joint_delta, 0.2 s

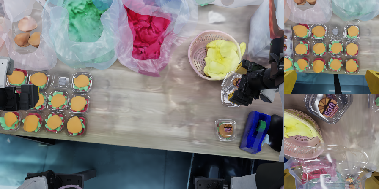R joints -8 100 96 -80 -19 101, 347 -302 196, 16 32 -93, -95 31 -6, 75. L joints 12 78 97 -84 7 12, 275 350 300, 43 -2 -90, -1 -100 1, 94. Camera 107 -8 953, 25 1 -97, 3 -100 0

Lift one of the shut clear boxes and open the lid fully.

R590553565445564249498
